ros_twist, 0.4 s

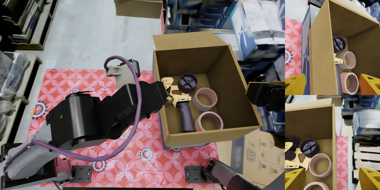R 222 -339 442, 80 14 -58, 11 -99 -10, 59. L 206 -24 428, 69 -43 -58, -2 -81 58, 59. Camera -7 2 850, 43 -2 -90, 0 -100 2

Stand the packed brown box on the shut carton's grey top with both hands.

finished: true
